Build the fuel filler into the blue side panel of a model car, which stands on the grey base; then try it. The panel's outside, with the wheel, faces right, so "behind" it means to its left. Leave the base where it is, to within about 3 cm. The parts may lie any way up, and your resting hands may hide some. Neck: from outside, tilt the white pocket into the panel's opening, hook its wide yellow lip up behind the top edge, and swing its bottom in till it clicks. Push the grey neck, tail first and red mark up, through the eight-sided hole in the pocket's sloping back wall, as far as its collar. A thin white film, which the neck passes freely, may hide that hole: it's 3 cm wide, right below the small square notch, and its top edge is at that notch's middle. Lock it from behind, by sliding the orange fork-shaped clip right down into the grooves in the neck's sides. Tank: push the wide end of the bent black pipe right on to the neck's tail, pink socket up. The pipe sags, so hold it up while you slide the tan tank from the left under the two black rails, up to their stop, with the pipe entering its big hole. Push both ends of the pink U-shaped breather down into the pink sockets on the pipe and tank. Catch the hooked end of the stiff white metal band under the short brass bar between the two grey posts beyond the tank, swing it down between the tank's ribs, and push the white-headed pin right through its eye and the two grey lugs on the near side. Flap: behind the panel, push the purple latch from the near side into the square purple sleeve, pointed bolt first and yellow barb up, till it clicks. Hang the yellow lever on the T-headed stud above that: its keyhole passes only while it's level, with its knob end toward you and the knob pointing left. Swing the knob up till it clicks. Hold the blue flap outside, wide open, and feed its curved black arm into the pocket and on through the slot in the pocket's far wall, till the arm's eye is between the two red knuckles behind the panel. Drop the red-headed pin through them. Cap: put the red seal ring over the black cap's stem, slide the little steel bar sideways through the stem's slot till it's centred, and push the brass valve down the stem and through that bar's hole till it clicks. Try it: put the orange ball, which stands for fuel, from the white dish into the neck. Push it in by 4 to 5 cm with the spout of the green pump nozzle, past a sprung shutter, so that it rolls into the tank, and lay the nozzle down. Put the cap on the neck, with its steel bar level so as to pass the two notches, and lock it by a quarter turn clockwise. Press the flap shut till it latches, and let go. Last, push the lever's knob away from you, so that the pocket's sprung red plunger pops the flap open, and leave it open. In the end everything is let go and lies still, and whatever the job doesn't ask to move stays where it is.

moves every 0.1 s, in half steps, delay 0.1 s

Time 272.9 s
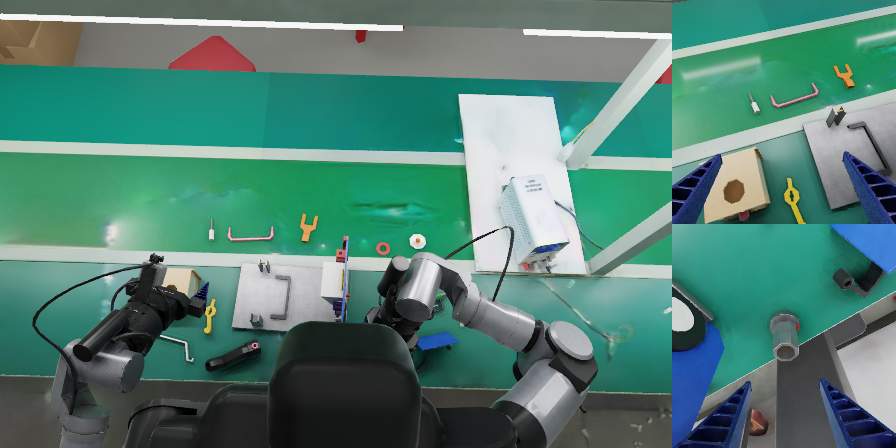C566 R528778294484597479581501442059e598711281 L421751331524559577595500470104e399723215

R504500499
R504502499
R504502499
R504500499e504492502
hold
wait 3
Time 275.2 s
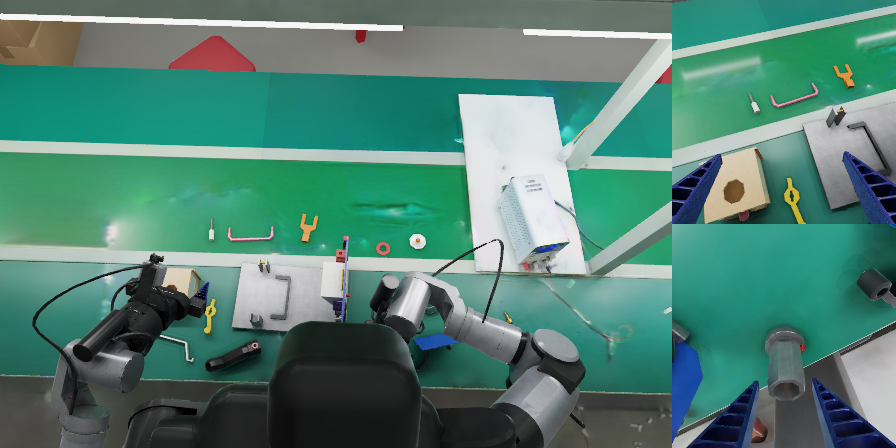C566 R526794290485597480581501442047e595717277 L421751331524559577595500470104e399723215

R500506500499500499460
R500504500500500500460
R501502501500500500469
R501502501500500500471
R501502501500500500471
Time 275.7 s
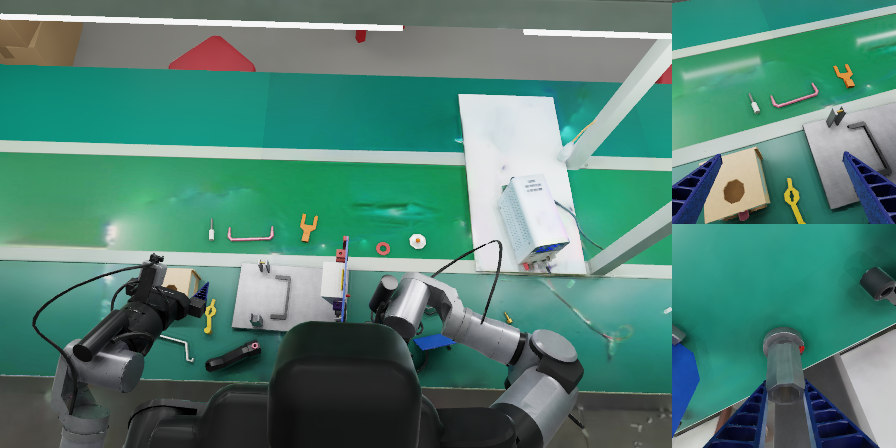C566 R526794290485597479581500442030e595717277 L421751331524559577595500470104e399723215

R501502501500502500471
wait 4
R503478503 L522496521508508506460
R504456504 L542494543515514511460
R500454508501502501490 L545494540514514509468
R509452522503510506490 L534494528510510507487
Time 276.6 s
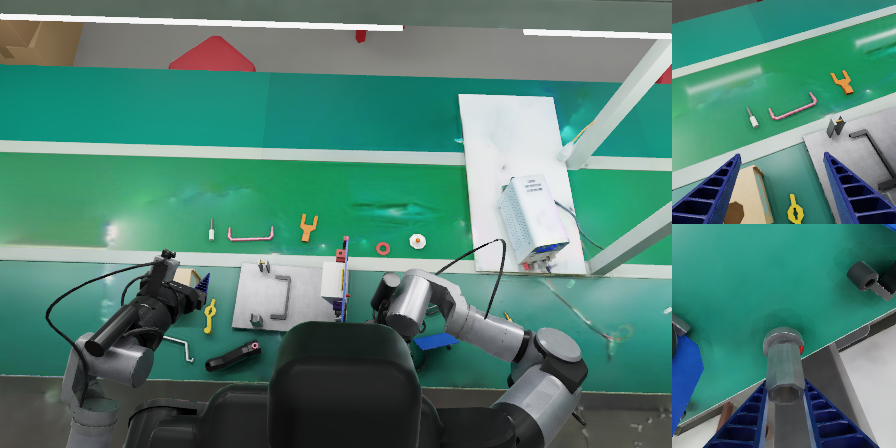C566 R526788290484597479580500440030e597715277 L427750337526555579593508464063e399726219

R521444532502518509490 L529494522508508506500
R523450534504520507490 L526494520510508505500
R517452533502522509490 L525494518510508505500
R518446538502524511490 L526496520508508506500
R520450539504522510490 L526494520508508506500
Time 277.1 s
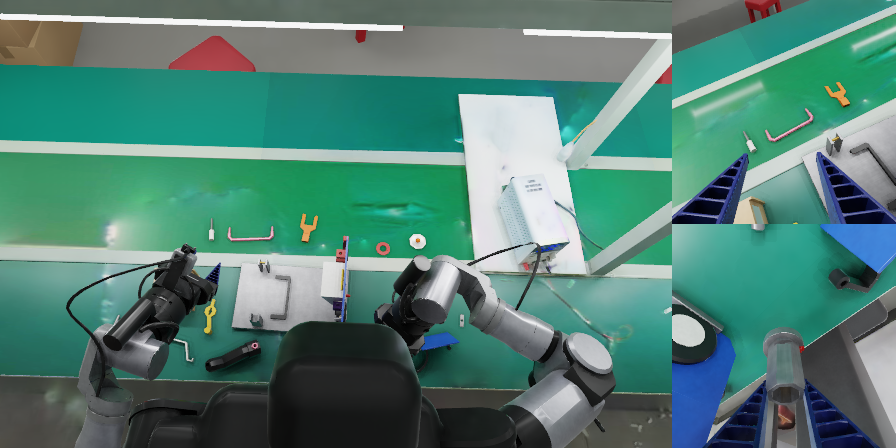C566 R532773299472595485566508425030e605707274 L434748342529549582589518457059e400729224

R514452542504524510490 L529492520508508506500
R508448547501528513490 L532490520510508507500
R506462536501522510490 L525492515507508505500
R497466541501524510490 L528492515510508505500
R485458549498528515490 L532490520511510509500
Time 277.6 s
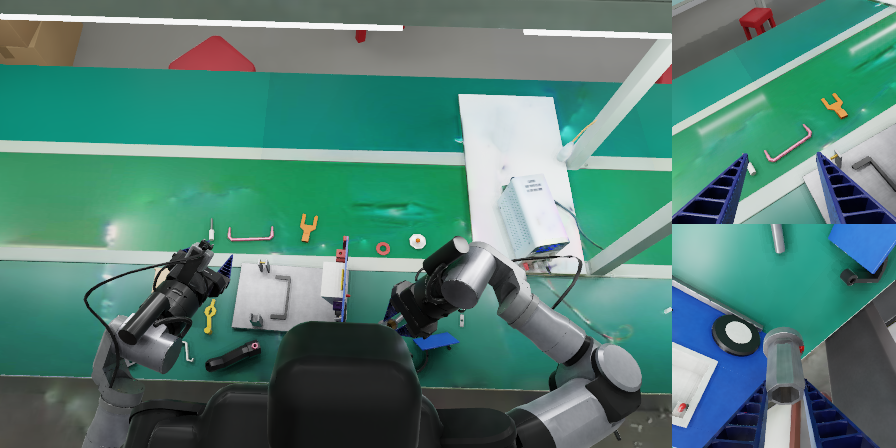C566 R533763307462592492549513414030e609702271 L440746347532545583585526454059e402731228

R491472538501520510490e500506497 L526494511507506505500
R488474538501520510490e496510498 L524492511508506506500
R477464546498528515490 L533490516510510507500
R483474537500520511490 L525492512507508505500
R484474536500518511490 L524492511507506505500
